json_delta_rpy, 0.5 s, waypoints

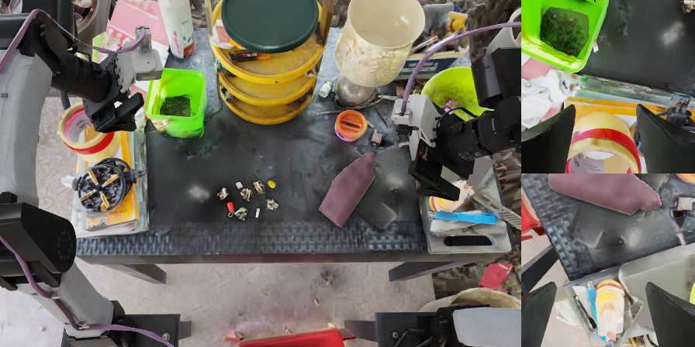R 278 -251 196, 11 41 -90, 94 -35 -5, 87. L 390 280 203, 19 -49 -85, -95 -32 -2, 58. Camera 39 47 815, 35 -1 -94, -1 -100 1

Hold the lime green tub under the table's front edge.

{"right": {"position": {"x": 3.5, "y": 42.6, "z": -37.0}, "rotation": {"roll": 1.9, "pitch": -0.7, "yaw": 27.9}}, "left": {"position": {"x": 35.0, "y": -28.7, "z": -10.1}, "rotation": {"roll": -1.2, "pitch": -5.8, "yaw": -20.7}, "grip": 0.61}}
